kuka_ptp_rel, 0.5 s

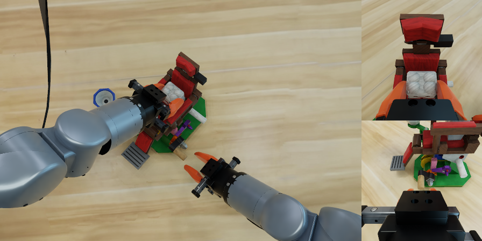R joints 64 106 -35 -30 -14 13, 253 -33 89, 54 54 -64, 70 -71 -1, 28. L joints -48 107 -72 7 2 -2, 371 5 179, 51 -53 -67, -71 -70 1, 40. Camera 138 1 756, 30 -2 -95, -8 -100 0

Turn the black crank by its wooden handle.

R: PTP_REL {A1 -0.35, A2 1.85, A3 -0.65, A4 -1.27, A5 0.28, A6 -0.25}
R: GRIP(28.3)
L: PTP_REL {A1 -0.05, A2 -1.59, A3 0.54, A4 1.06, A5 0.03, A6 -0.05}
L: GRIP(50.0)
